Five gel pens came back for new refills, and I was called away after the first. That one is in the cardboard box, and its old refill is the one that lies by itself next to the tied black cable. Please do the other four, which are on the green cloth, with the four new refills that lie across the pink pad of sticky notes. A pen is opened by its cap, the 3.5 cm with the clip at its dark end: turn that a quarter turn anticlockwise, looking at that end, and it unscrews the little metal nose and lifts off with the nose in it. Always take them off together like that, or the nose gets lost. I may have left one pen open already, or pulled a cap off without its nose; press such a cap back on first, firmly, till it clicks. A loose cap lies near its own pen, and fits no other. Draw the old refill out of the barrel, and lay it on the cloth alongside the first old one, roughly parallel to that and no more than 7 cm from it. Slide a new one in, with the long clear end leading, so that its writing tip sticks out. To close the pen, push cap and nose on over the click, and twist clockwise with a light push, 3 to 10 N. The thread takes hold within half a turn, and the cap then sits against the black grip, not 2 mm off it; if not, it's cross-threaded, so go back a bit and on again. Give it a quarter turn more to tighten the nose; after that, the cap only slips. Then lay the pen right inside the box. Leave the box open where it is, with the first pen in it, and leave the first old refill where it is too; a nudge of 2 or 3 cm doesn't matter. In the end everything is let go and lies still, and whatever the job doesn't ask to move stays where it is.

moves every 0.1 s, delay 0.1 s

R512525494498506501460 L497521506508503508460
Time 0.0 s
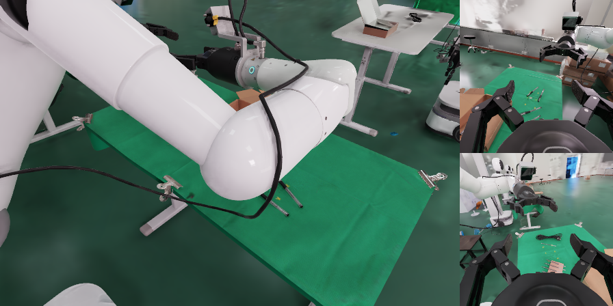C539 R472568437439514578579509561101e502556316 L460567456586510450451488414101e336557473

R524549489496512501460 L494541513516506515460
R528564485493515502460 L493545520521508517460
R528563484493515501460 L495542521521510516460
R528562484494515499467 L496542520520511516471e536467527
R528562485494515498480 L497541518520512515484e538467524
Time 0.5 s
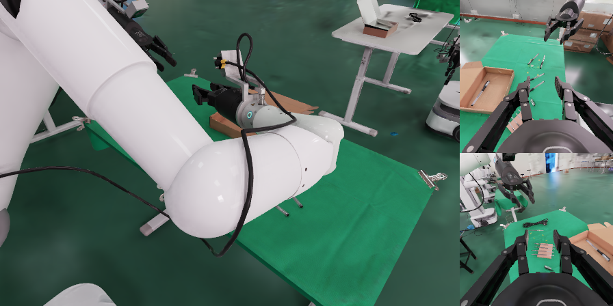C539 R484592432456520588590511542040e493559306 L455590462571547447442496419041e347548482

R528563484493514498493 L497541521520513515495
R528563484493514497500 L498542520520514515500
R528562485493514495500 L498544516519516515500
R526563485493514495500 L497545515519517515500e552477506
R522560491493513495500 L497546515518517514500e551478502
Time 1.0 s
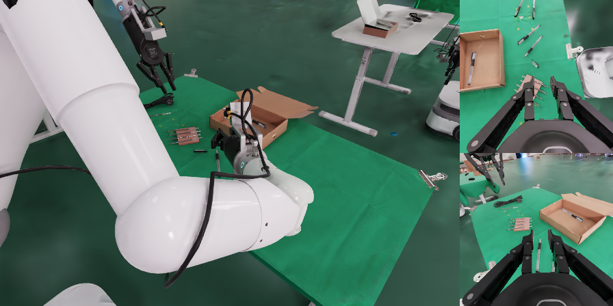C539 R499623424481533593598507518027e481565300 L451615471540580455424502435030e369537489

R517558498493511496500 L499544518518518513500
R509551508495508497500 L500533513513514510500
R504546514496507497500 L503521505508510506500
R500531515497505498500 L502510503504504502500e511491499
R499520511498503499500 L501503501e502489502
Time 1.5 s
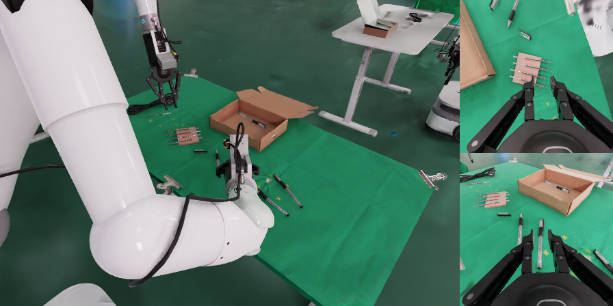C539 R505650425498543590600501502027e471574303 L449633477516594469411499455030e388532488

R501508506 L502497501
R501502503 L502498502
R501500501
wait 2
R500503500500502500500
R500506499500503500500
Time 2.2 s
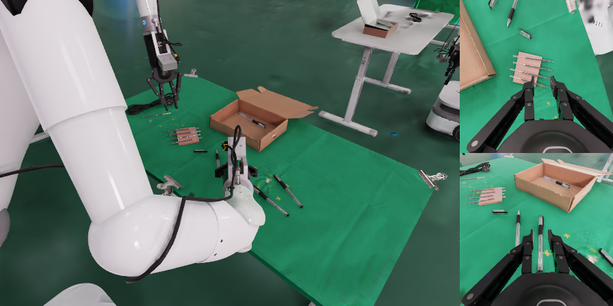C539 R505653427501544590600500499027e469576306 L449633477516594469411500455030e388529488

R499508498500503500500
R500506498
R500506499500502501500
R501506499
R500507500500502500500
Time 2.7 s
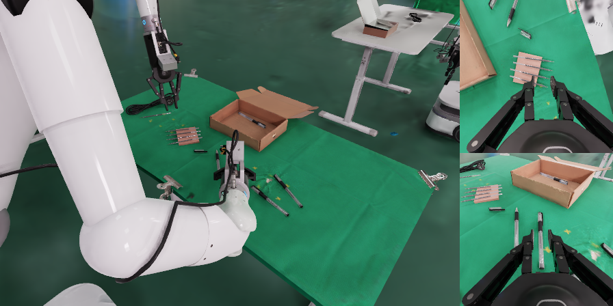C539 R505657427504544590600500496027e466578306 L449633477516594469411500455030e388529488

R501503501
R500504500
R501506499
R500505501
R500503502
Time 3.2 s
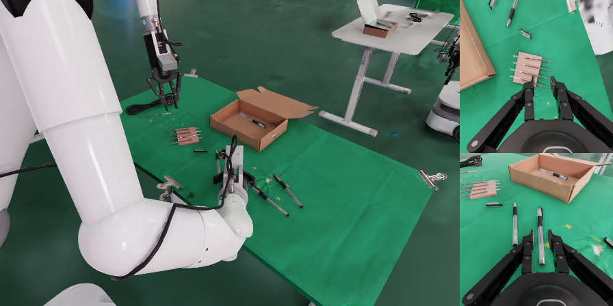C539 R505660426505545589600500494027e465579308 L449633477516594469411500455030e388529488

R500504501
R501503501
R501501501
R501500501
R500501501
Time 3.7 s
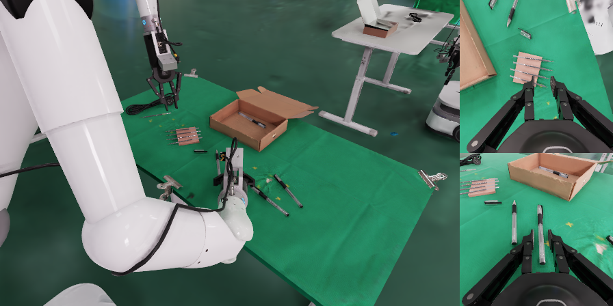C539 R505662426505544589600500494027e465580310 L449633477516594469411500455030e388529488

R500501501
R500501501
R501502501
R501503500
R500503499
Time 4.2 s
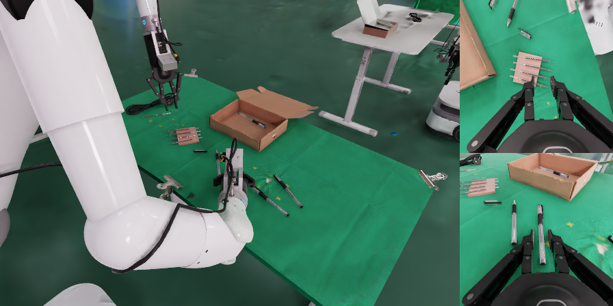C539 R505662427505544590600500494027e465581311 L449633477516594469411500455030e388529488

R500500500
hold
hold
hold
hold
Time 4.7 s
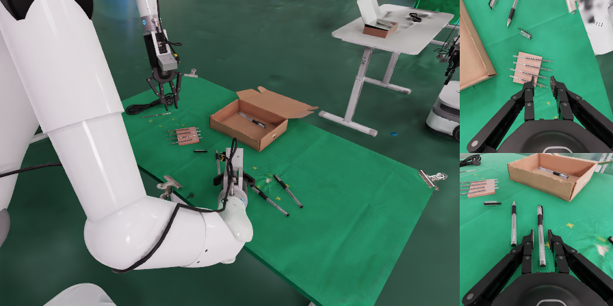C539 R505662427505544590600500494027e465581311 L449633477516594469411500455030e388529488

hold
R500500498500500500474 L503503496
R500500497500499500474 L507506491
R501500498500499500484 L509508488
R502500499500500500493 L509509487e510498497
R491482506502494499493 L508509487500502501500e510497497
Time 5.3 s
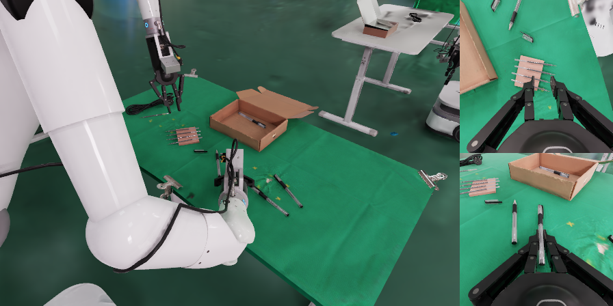C539 R505662426504544590600500495008e466580311 L452635475516594469411500454030e389530488

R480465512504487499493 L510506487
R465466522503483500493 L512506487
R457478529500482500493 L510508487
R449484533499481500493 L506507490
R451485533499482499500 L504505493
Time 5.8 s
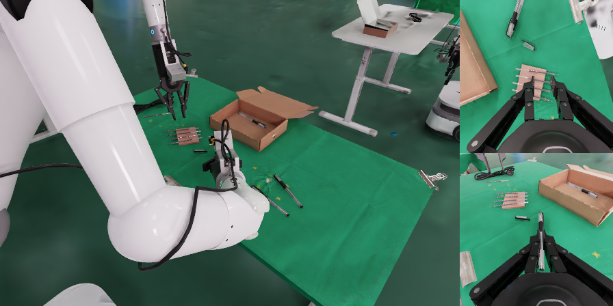C539 R489651436482542589598502519002e474578312 L457638469515594469411500455030e393530487

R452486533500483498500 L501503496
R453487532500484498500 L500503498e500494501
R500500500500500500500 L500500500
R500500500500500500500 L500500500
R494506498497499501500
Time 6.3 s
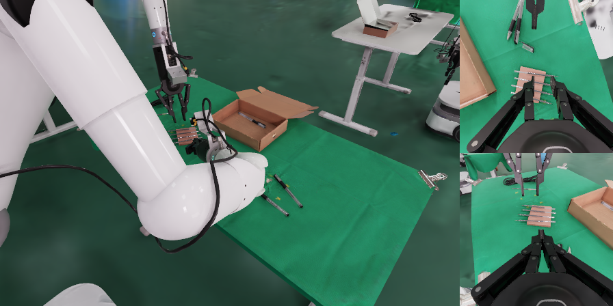C539 R473647446466543584593501537000e481578319 L457639468515594469410500455030e394529486

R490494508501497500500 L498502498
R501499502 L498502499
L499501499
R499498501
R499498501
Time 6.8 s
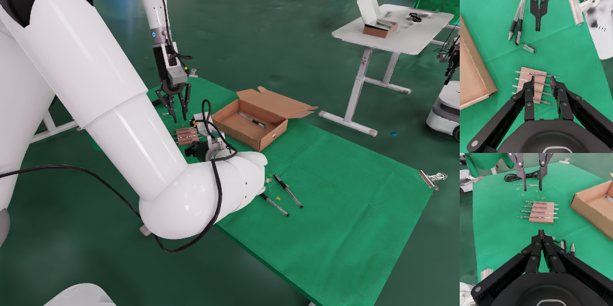C539 R471648446465544583592502538000e482577319 L457639468515594469410500456030e394529487

R515503488501501500526
R531508475501503499526
R540512468500505500520
R538511468500504500505
R529507477500503500500
R521502486500503500500
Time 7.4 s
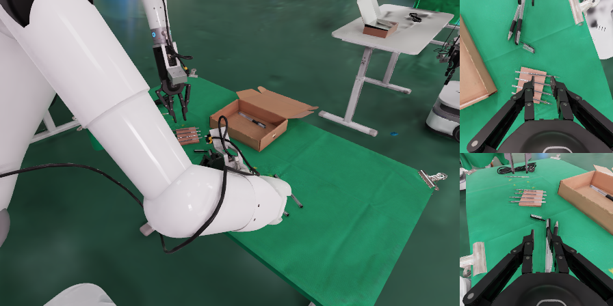C539 R486652434469544584594500534025e484576319 L457639468515594469410500456030e394529487

R509500493
R504500497
hold
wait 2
R502505495500503500500
R504510490500506500500
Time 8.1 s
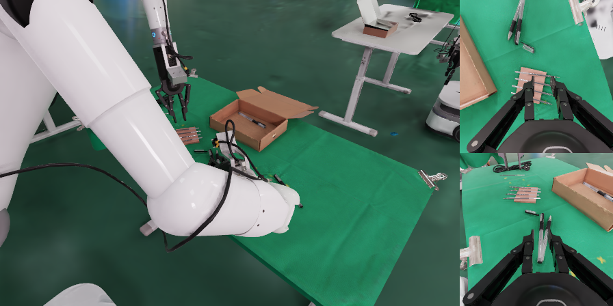C539 R490653431471543585595500532025e484576319 L457639468515594469410500456030e394529487

R502516490500505500500
R500516494500503500500
R500512499
R500508501
R500503502500500500475
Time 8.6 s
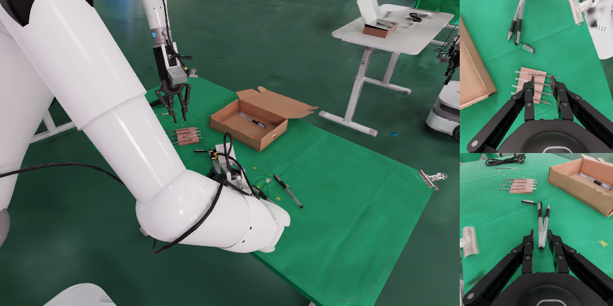C539 R491660427476544587596499526025e481578318 L457639468515594469410500456030e394529487

R499500502500500501475
R500500501500500500485
R500502499500500500494
R500502500500500500494
R500501500500500500494
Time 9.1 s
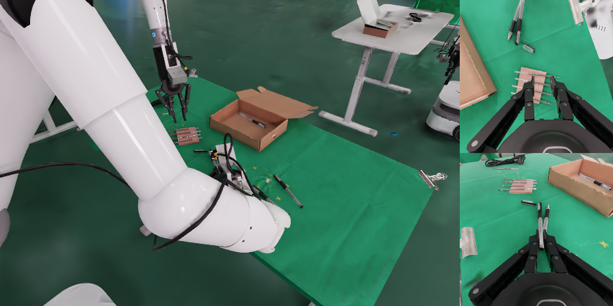C539 R491659428476543587596500526007e481578319 L457639468515594469410500456030e394529486

L501500500500502500500
L502501501500503500500
R494485504502499500494 L504500501500504500500
R488468508504497500494 L504500500499504500500e514494495
R475468518504496500494 L505499498499504500500e514494495
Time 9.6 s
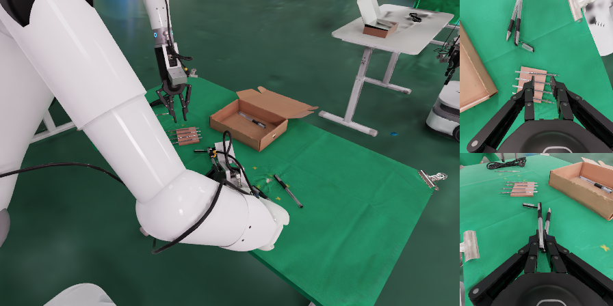C539 R489656430475542587596500528008e480578318 L457640468513594468408499460030e397529485

R467478525502496500494 L506498501500504500500
R458484528501495501494 L505498500500503500500
R458486529501495501494 L504498500500502500500
R470490523501497500494 L503498500
R480493515501498499493 L502498500
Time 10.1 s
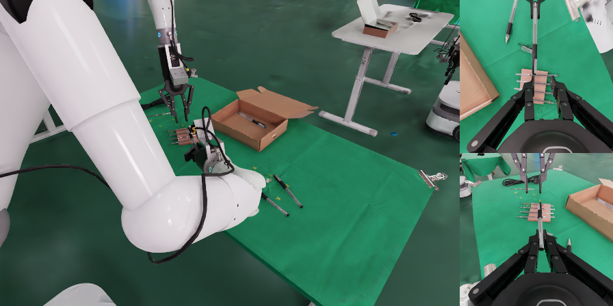C539 R472646442468539587594500534008e477578314 L458640468511594468407499464030e402528483

R491497506
R496498502
hold
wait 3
L500505500
L500510500
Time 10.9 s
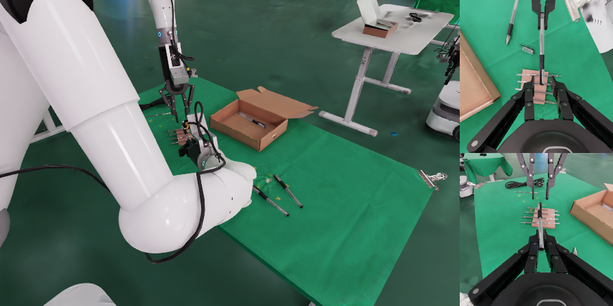C539 R469644445468539586594499535008e476578315 L459640469511594468406499465030e402528483

L499515499
L499517498500500499500e497508500
L498514499e497507500
L498510499
L499506500500500501470
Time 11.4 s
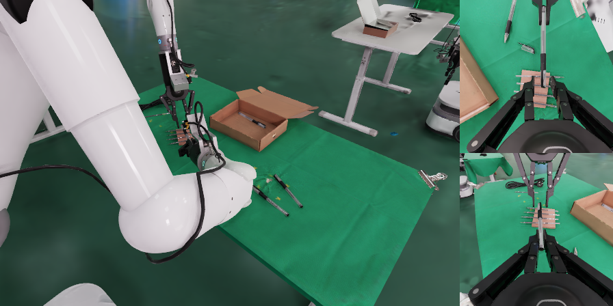C539 R469644445468539586594499535008e476578315 L459645468512594468406500465030e402531483

L499504500500500501470
L500502498500500500481
L500501499500500500491
L500501499500500500491
L500501499500500500491
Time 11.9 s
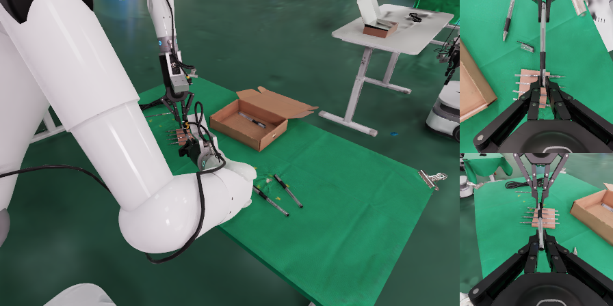C539 R469645445468539586594499535008e476578315 L459646469512594468406500465010e402532482

R499500500500500501540
R499500500500500501540
R500500501500500500537
R502500501500500500518
R502500500500500500506
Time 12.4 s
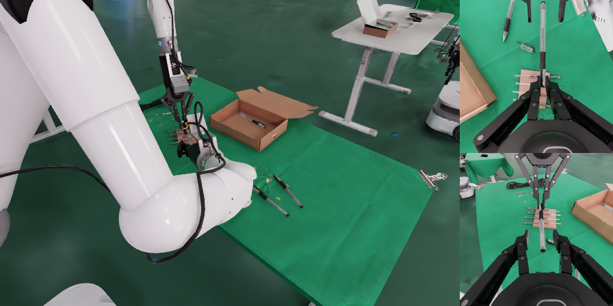C539 R468644445467538586593500536048e476579315 L459647468512594468406500465010e402532482

hold
hold
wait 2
R496489503505501502500 L497488500
R492477505510502503500 L495476500500502500491
R485467508515502507500 L493462502501503500491
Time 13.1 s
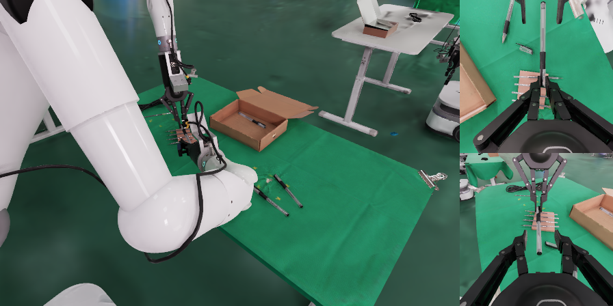C539 R468641446468534588594498535051e474580316 L458644467511594467406499465010e401530483

R483462509517502508500 L492455502501502499491
R484462510517503509500 L493455502501503499491
R485465509515502508500 L493460505
R489474507511502506476 L496470502
R493480506508501503476 L498478501500501499491
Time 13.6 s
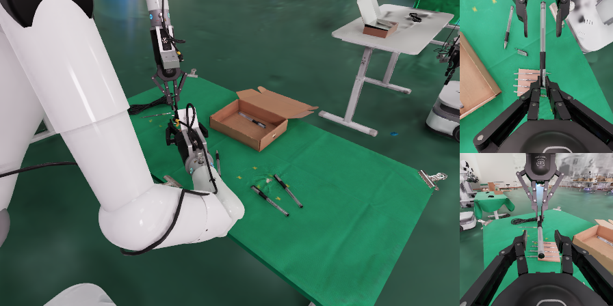C539 R460623450469503595595500531045e465586321 L454624467510594468405499469010e396518487

R496491503504500502483 L499489502e499486500
R499496501501500501495 L501495501e501490499
L502498503
L502498501
R501502500
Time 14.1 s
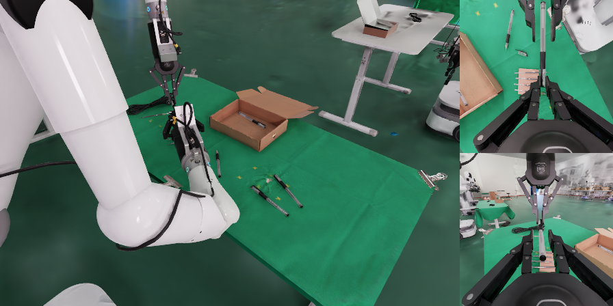C539 R459620451469500595595500531028e464587323 L453622467510594467405500469010e395515487

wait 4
R500501500
R500502499
R499502500500499500473
R499500500500499500473
R499499500500499499484
